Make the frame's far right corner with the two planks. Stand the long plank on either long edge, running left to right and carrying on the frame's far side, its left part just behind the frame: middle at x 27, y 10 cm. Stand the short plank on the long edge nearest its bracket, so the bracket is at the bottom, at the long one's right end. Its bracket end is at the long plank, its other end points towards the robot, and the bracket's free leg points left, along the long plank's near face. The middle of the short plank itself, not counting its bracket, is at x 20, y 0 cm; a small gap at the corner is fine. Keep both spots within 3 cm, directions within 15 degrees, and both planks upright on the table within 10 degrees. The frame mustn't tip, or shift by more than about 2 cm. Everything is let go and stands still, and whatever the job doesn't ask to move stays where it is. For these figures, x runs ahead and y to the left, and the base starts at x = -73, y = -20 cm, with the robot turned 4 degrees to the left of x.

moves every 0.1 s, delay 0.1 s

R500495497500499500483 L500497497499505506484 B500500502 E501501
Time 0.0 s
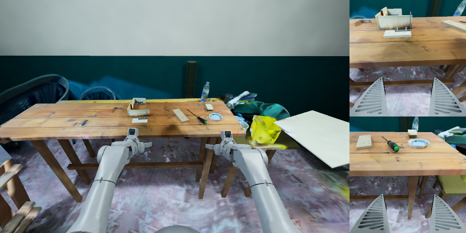C534 R569661412499561579600500501119e556604263 L449659412496563577600503502119e438602263 E500533

R499490494500497500483 L500494494499510513483
R498488492499497500481 L496492493499513516474
R498489492499497500490 L494492493499513516484
R496487494499496500495 L493492493499512517475
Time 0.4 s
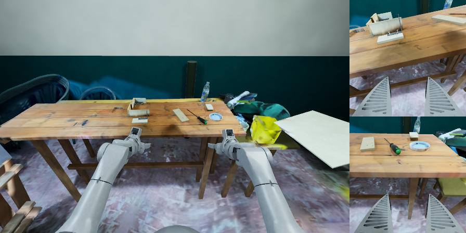C534 R569656410497561579600500505089e559604262 L450656409497564577596522485082e430600265 E500533

R496488494499496500500 L494491494499512516484
R495487495499496500500 L494489495498512516477
R494486496500496500500 L493488496499512517487
R493485497500497500500 L494487498499512516494
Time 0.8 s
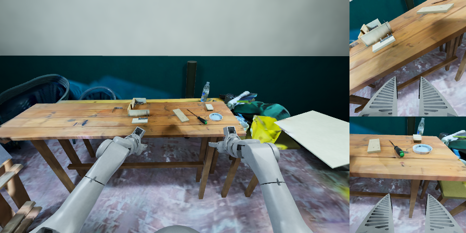C534 R568651408493562578600500510089e562604262 L450653406497565576585542468049e420595267 E500533

R493486498499497500500 L494488497499512516500
R491486499499496500500 L493486499500512516500
R492485501500496500500 L494486499500512516500
R491485502500496500500 L494485500500512516500
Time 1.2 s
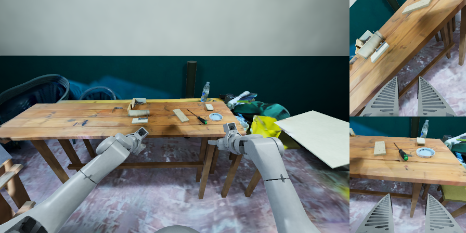C534 R565645407489563577599500514089e564604264 L450650404496566575567557453049e411587273 E500533

R490486503500496500500 L495484501499512516500
R489486504500497501500 L494484502500512517500
R489487504500497501500 L494482504500512517500
R488488505500496500500 L495482504500512516500
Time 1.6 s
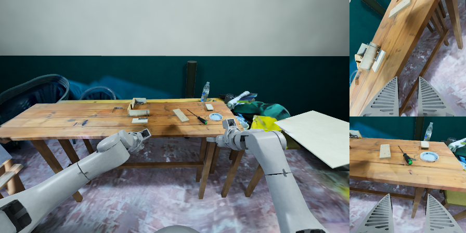C534 R562640408486563576598500518089e566603267 L451647402495567574542568440049e404577279 E500533

R488489506499496500500 L495479506501511515500e491477515
R488489507499496500500 L497481506500512515500e493479514
R488491508500496500500 L502484504500513515500
R489493508500497500500 L501482507500513516500
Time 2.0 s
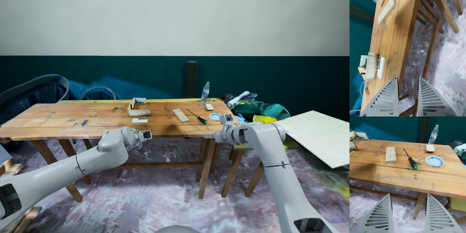C534 R557636411482563575597500524089e567602272 L450642402493567574516574434049e401568286 E500533

R488494508499497500500 L502482507500513516500
R487494508499496500500 L502479510501513515500
R488494509499496500500 L503481509500513515500
R489495509499497500500 L503483509500513515500
